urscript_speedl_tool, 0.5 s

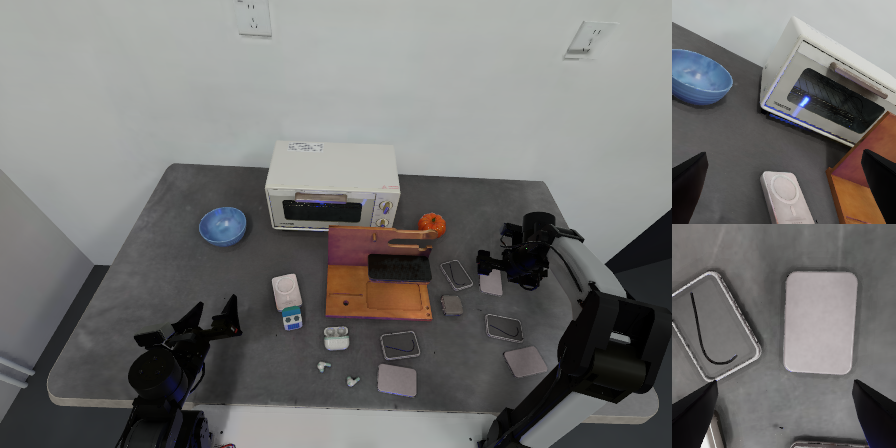R 434 728 441, -4 96 28, 98 10 -19, 76. L -224 626 302, 16 16 97, 87 -49 -6, 88. Camera 812, 2 77 64, 100 -3 0

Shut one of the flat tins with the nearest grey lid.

speedl(in_tool([0.036, 0.024, 0.030, -0.10, -0.27, 0.02]), a=5) # right
rq_move(35) # right
speedl(in_tool([0.000, 0.000, 0.000, 0.00, 0.00, 0.00]), a=5) # left
rq_move(0) # left
